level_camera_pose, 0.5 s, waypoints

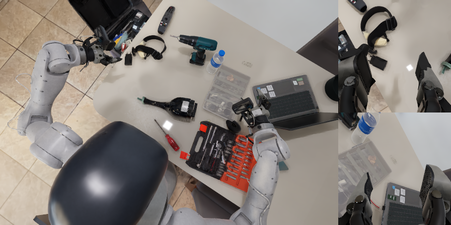R 333 786 208, -8 37 93, 72 -62 30, 71. L -236 828 414, 74 57 36, 42 3 -91, 58. Camera 1086, 0 99 17, 100 0 0
R583697302492537593572438530071 L441707354574557536542503409058

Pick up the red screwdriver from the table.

R563706302463545581525420555070 L442702348569569523533498406058
